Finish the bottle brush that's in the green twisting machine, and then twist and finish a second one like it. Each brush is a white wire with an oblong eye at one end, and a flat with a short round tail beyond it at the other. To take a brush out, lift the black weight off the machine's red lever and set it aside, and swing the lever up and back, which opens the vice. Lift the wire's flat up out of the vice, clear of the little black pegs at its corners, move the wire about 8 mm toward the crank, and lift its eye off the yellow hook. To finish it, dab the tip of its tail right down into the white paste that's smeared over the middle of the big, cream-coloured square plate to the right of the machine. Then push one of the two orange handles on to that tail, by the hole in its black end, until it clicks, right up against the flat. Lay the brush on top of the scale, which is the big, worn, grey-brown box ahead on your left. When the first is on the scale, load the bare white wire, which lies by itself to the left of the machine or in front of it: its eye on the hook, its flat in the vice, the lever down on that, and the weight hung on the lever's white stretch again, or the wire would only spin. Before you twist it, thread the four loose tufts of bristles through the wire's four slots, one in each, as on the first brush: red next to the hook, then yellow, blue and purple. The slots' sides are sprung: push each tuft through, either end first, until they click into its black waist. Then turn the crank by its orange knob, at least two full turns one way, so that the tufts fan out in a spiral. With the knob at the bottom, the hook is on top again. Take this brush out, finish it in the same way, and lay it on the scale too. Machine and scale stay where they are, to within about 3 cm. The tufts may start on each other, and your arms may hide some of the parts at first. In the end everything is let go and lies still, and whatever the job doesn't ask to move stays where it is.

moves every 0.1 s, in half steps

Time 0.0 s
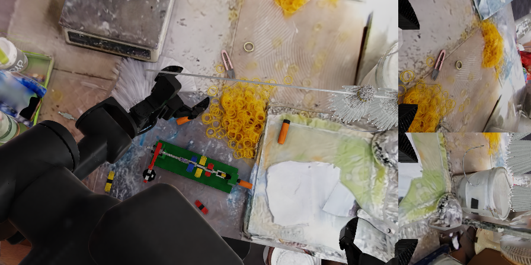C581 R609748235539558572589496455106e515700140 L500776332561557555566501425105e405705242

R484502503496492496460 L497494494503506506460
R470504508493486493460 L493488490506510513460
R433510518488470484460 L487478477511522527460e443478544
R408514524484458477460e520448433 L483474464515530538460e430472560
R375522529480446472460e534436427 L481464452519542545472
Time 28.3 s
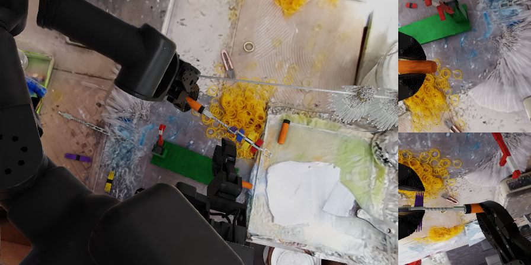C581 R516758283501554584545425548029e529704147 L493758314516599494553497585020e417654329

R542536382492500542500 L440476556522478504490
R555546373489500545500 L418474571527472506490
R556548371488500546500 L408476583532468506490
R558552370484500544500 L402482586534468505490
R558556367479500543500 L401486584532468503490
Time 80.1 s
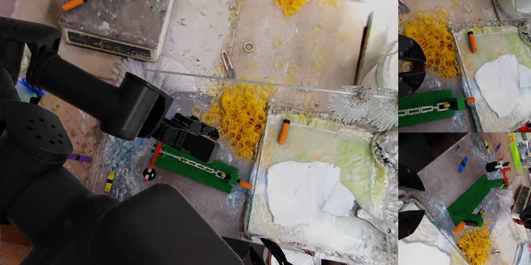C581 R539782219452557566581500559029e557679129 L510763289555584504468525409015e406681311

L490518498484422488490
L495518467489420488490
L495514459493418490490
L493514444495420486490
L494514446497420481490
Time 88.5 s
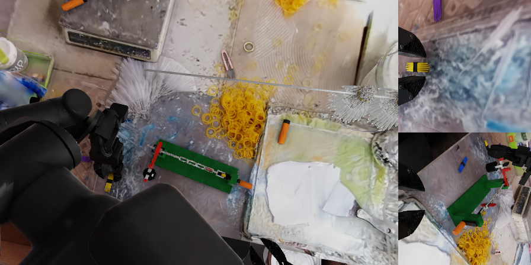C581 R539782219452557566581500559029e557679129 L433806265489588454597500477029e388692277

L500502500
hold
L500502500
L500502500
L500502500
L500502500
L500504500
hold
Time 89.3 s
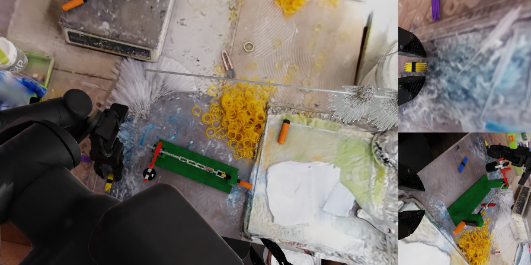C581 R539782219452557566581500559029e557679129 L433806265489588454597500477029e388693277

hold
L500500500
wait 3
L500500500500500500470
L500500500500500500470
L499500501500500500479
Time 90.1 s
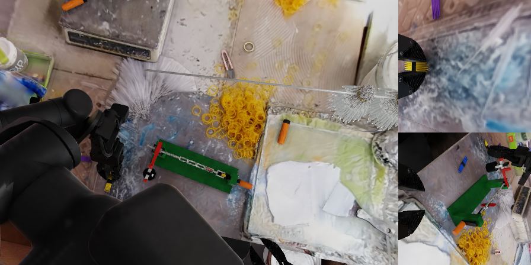C581 R539782219452557566581500559029e557679129 L433806264490588454597499477015e388693277

L497500503500500500486
L497500503500500500486
L499500501501500501486
L499492501
L500484500
L511454501507502496490
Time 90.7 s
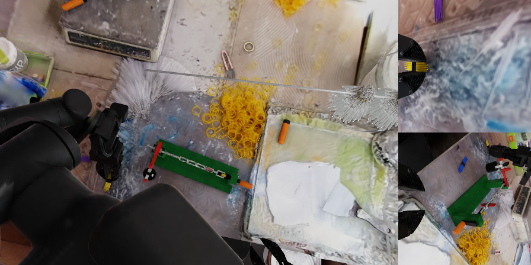C581 R539782219452557566581500559029e557679129 L433804265489589456597501477015e386691276

L520430504513502494490
L535400503518502490490
L546382507525502489490
L569378511530502486490
L583384511530504486490
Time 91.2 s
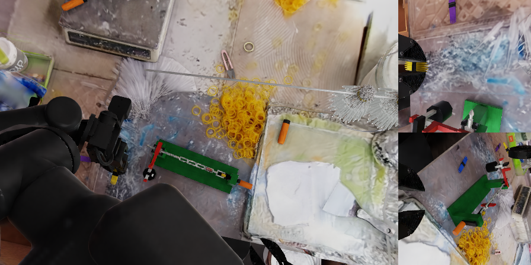C581 R539782219452557566581500559029e557679129 L445779269496597477597498475015e376680271

L605408515532504485490
L624430521536504483490
L637456514544504480490e546566461
L640472509552504477490e557572443
L632484491564506475490
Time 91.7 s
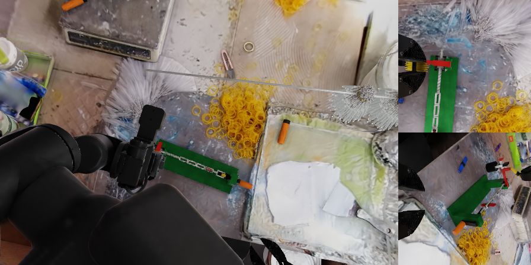C581 R539782219452557566581500559029e557679129 L474766277509597521596497471015e384692259

L628492481571508474490
L620502475576508477490e565538384
L623504472581508476490e579538391
L609508469570508480490e581536416
Re500500500 L573506467540508488490e554528465
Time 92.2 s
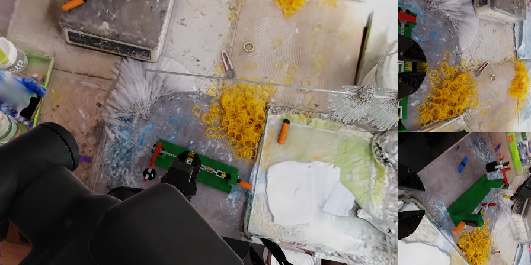C581 R539782219452557566581500559029e557679129 L497767276524569568594499467015e398700239

L548514470523506493490
L524512497517502495490
L513520488507502499490
L504508499
L504502499
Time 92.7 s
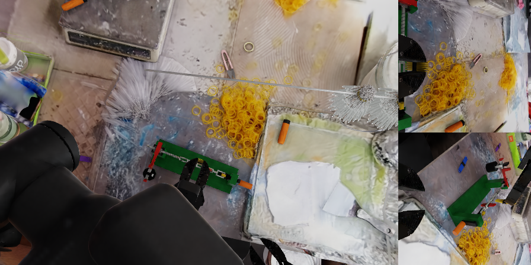C581 R539782219452557566581500559029e557679129 L501770273527560575594501465015e404703238

hold
hold
L503502497497500497490
L506506495496500496490
L503514494496500496490
L503518494496500496490
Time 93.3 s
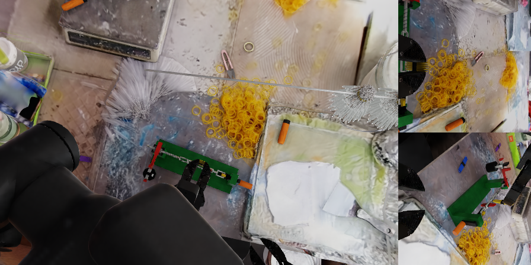C581 R539782219452557566581500559029e557679129 L502771272530561573594497465015e404703238

L500520497
L499520499
L497526497e511510515
L499530496e513512518
L500528497
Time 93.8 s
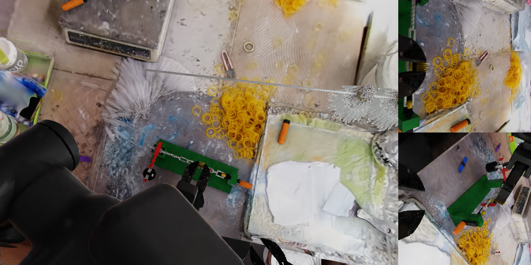C581 R539782219452557566581500559029e557679129 L502777272530561573594496465015e406705239

L497524497
L499516496
L499512499
L500506500e505506512
Le504504513
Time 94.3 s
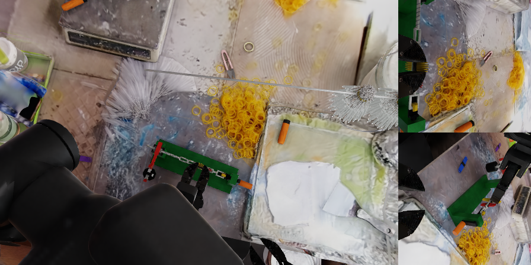C581 R539782219452557566581500559029e557679129 L502781271530561573594496465015e408706240

hold
hold
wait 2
L500500500500500500514
L500500500500500500508
L500500500500500500506
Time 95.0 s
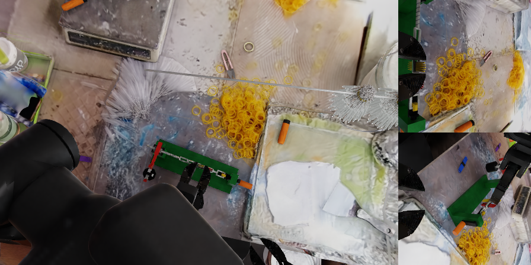C581 R539782219452557566581500559029e557679129 L502781271530561573594496465021e408706241

hold
L500496500496500501500
L500494500493500504500
L501482501484500506500
L500474500475500509500
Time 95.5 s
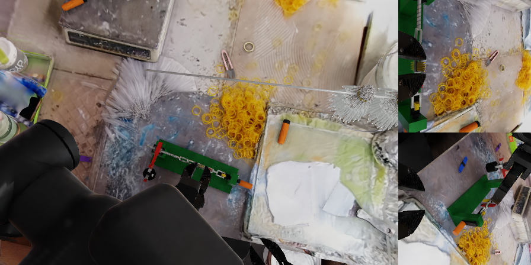C581 R539782219452557566581500559029e557679129 L502779271527569567594497465022e406706244

L498458513464502514500
L492450521455504519500
L486442553449508521508
L478448574443514527508
L467470586446524527506
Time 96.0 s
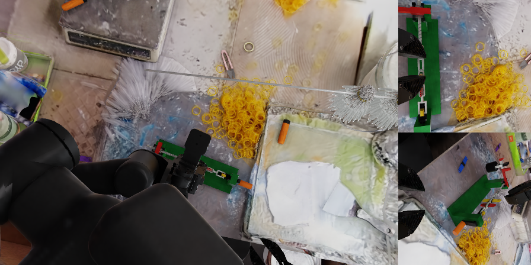C581 R539782219452557566581500559029e557679129 L496772275513595527591499458028e405705260

L483478564468518521500e534436809
L473488565467524529500e544412802
L447526531467544544500e565426716
L445552517475554547500e581456623
L481566464488560532500
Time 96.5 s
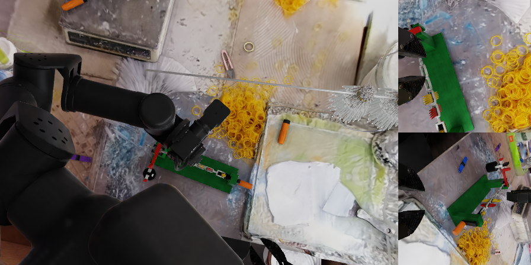C581 R539782219452557566581500559029e557679129 L490776278490600499571506430029e419697302

L498576411490566525500
L496582385486570526500e638528486
L496582394484570528500
L496572409486562523500
L496564420486550521500
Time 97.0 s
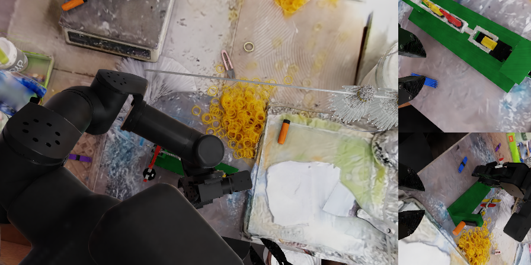C581 R539782219452557566581500559029e557679129 L489795251468595497519504402029e451703296

L494546446489536515500e597494461
L497530467494524508500e573488477
L499516496500512503500
L500504500
hold
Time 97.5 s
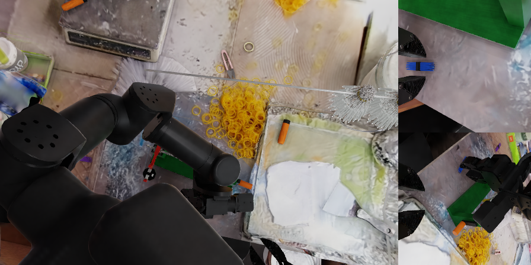C581 R539782219452557566581500559029e557679129 L488801245463593498505500400029e464702290

hold
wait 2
L499506499
L497512500
L496514498
L493514495
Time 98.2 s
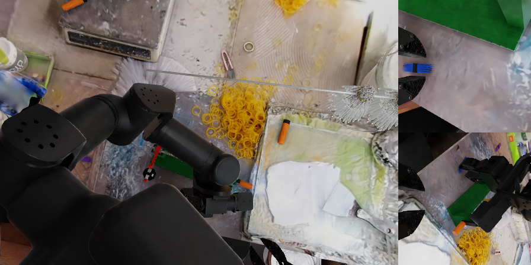C581 R539782219452557566581500559029e557679129 L488803246463593499505500400029e464702290

L493516495
L493516495e510498496
L493512495e509496498
L497508500
L500508500
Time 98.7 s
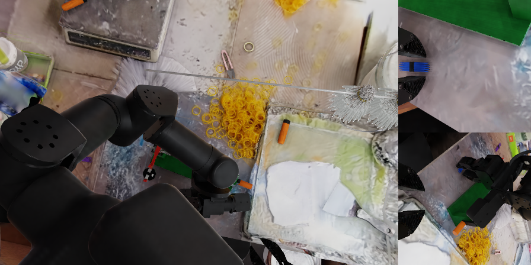C581 R539782219452557566581500559029e557679129 L487806245463593498504500400029e465702289

L501506499
hold
L500502497
L500502497
L500502497
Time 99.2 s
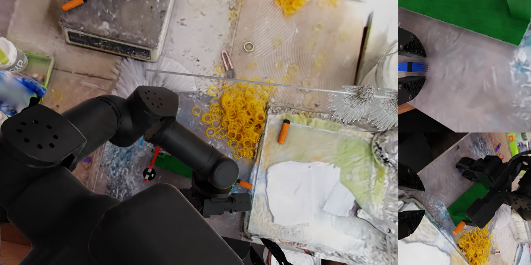C581 R539782219452557566581500559029e557679129 L487806245463593499504500400029e465702289

L499504499
hold
hold
L500500500
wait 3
L500500500500500500470
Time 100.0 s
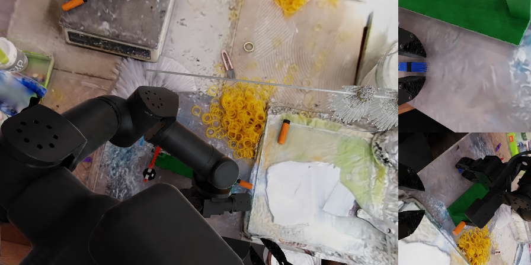C581 R539782219452557566581500559029e557679129 L487806245463593498504500400025e466702289

L500500500500500500470
L500502503500500500479
L499500501500500500486
L499500501500500500486
L500500500500500500486
L500492503501498499490
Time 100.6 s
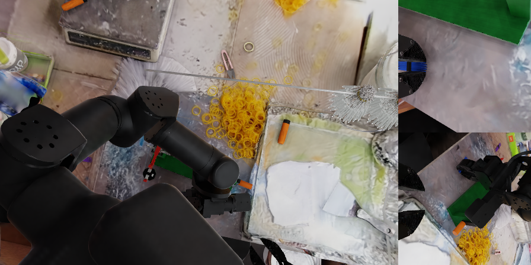C581 R539782219452557566581500559029e557679129 L487806245463593499504500400015e464702290

L500484503
L501458507504486496490
L505436517508474490490
L504410534511456485490
L508392544515444481490
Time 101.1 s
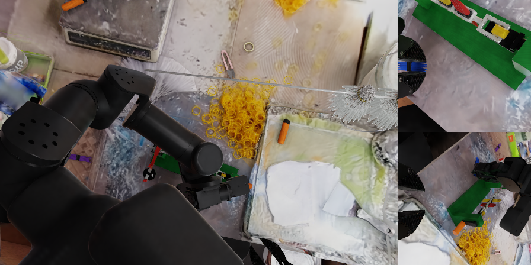C581 R539782219452557566581500559029e557679129 L487792253470595500529509405015e449700300

L509390564514434477490e388454579
L510394574513432475490e394440574
L512414605515432475490
L514430614513430475490
L510452607517438474490
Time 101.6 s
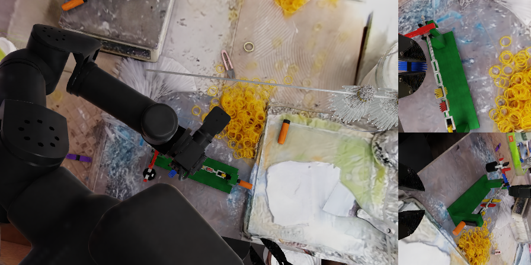C581 R539782219452557566581500559029e557679129 L490771277492600501581508442015e422688313

L514466590523446471490
L511478542534464469490e458500484
L511484512550478469490e483532464
L505490463557494468490
L501496456535500485490
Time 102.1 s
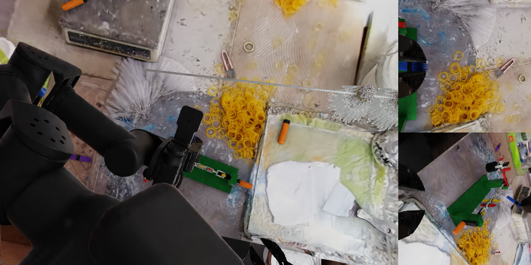C581 R539782219452557566581500559029e557679129 L496765286519591538592497462015e410693301

L493498453546496488490e412588248
L487496474566488481490e436556264
L475508455575490481490e464532293
L483512448563494483490e487518336
L493516447550500487490e504510370
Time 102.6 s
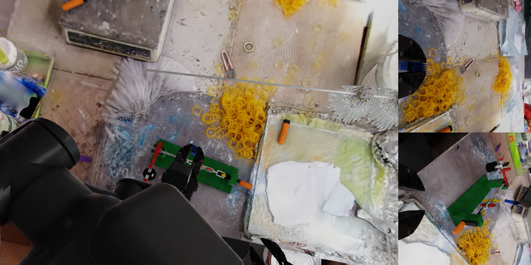C581 R539782219452557566581500559029e557679129 L498763280529558576594499465015e401705261

L492526459523502496490e504502418
L491524487
L496510501
Le499498484
Le498498486
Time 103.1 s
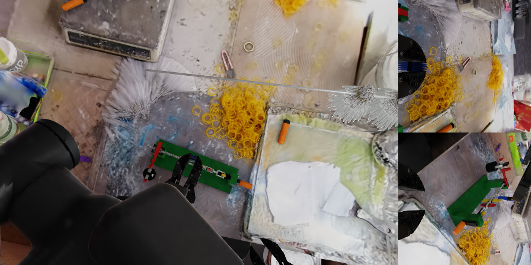C581 R539782219452557566581500559029e557679129 L497766276531553579593500464014e402705251

hold
hold
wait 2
L500504500500498497490
L499508499
L496516498499500499490
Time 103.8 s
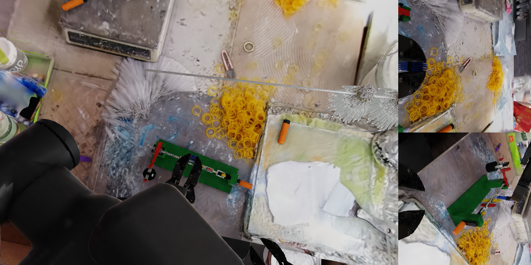C581 R539782219452557566581500559029e557679129 L497767276531552579594498465014e402705250

L497518497
L496524496
Re500500500 L497516497e508504503
L499518499
L499524499
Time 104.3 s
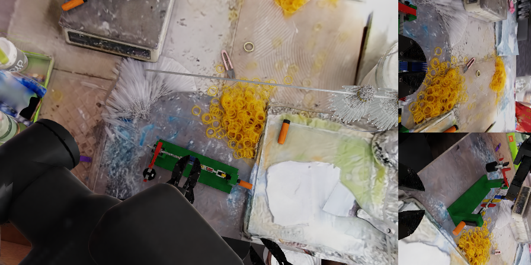C581 R539782219452557566581500559029e557679129 L496772275531553579594498465014e403706250

L497532494
L499530496e512504484
Re500500500 L499518499e510504496
L496518498
L497516500
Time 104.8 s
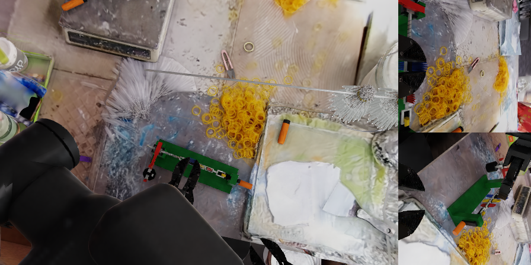C581 R539782219452557566581500559029e557679129 L496777275531553579594498465014e406706248

L499514499
L500506500
hold
hold
hold
L500502500500498497514
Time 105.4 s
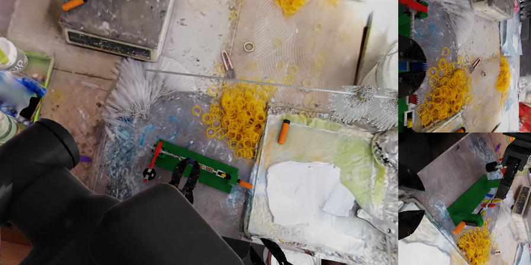C581 R539782219452557566581500559029e557679129 L495779275531553579594498465015e406707248

L500500500500498497508
L500500500500500500506
hold
L499496501496500501500
L500494500494500503500
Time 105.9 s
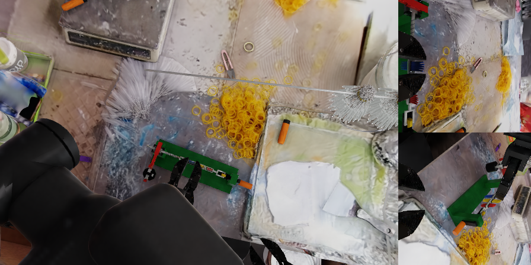C581 R539782219452557566581500559029e557679129 L496778275530554578594498465022e405706249

L500482500484500506500e473486494
L497476500475500509500e463480495
L487460504470498508500
L477454504467500511500
L452448506473500509508
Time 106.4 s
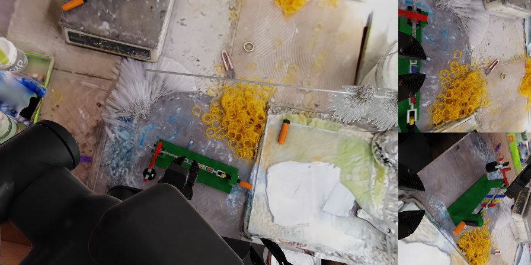C581 R539782219452557566581500559029e557679129 L492771275525574563594498465022e395700253

L427450509481500506508e423442507
L395468506488504511506e409422504
L372480505494506514500
L369498505494518527500
L375510502491528538500
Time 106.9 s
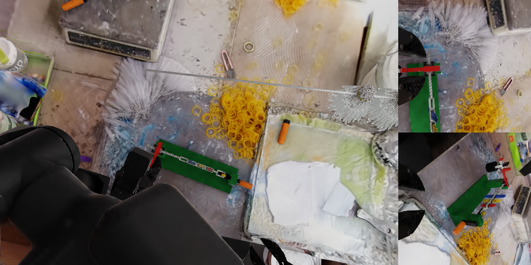C581 R539782219452557566581500559029e557679129 L464766276518583553589509456029e377683263

L383518508489538548500e466434576
L389524508484546554500e482448573
L395532512480550556500
L401540516480552553500
L411552521476554548500
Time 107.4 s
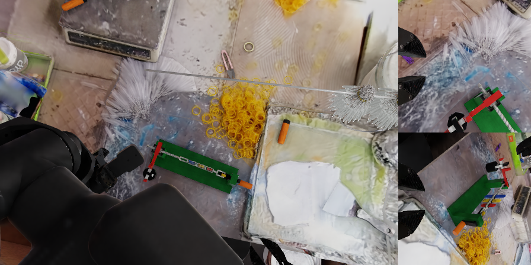C581 R539782219452557566581500559029e557679129 L436775275494594533549531419029e376674282

L417564518472554547500
L425574519469554544500
L435584515464554541500
L450580513466548534500
L464572514470540527500
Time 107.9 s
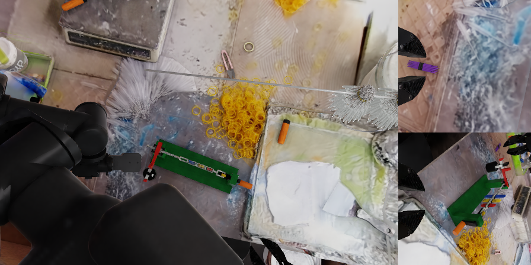C581 R539782219452557566581500559029e557679129 L418795277470595511496510401029e387684291

L478552506478528520500
L488534508487520512500
L496518501493510504500e527504527
L499506501e515498519
L498502504
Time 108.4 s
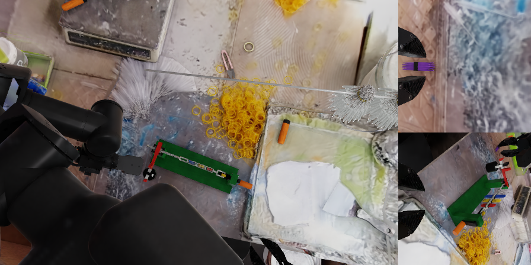C581 R539782219452557566581500559029e557679129 L416801278464593506483500401029e395688296

hold
hold
hold
L497506500
L496512501
L496514501
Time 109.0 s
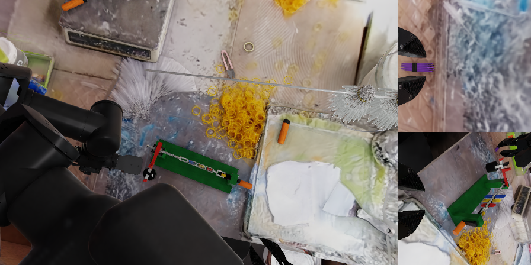C581 R539782219452557566581500559029e557679129 L415802278464593507484501401029e396688297

L497514500
L497514497e516502515
L497514497499500501500e519502518
L494512505
L498510504
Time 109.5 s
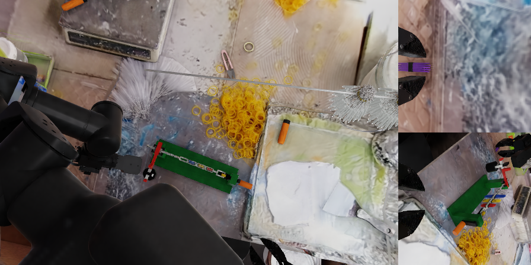C581 R539782219452557566581500559029e557679129 L414805278463593506484500401029e398689299

L501510499
L501506499
L503504497
L501502499e512498513
L501504499e513498515
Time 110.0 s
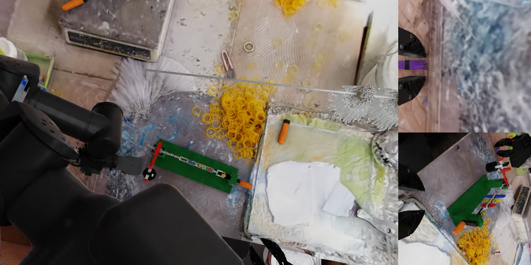C581 R539782219452557566581500559029e557679129 L414806278463593506484500401029e399689300

L498502504
L500502503
hold
L500500500
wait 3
L500500500500500500470
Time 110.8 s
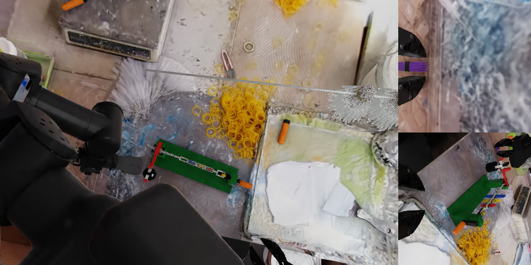C581 R539782219452557566581500559029e557679129 L414807278463593506483500401025e400688301

L500500500500500500470
L500502500500500500479
L500502500500500500486
L501500501500500500486
L501500501500500500486
L501494501501500499490
L501486501503498497490
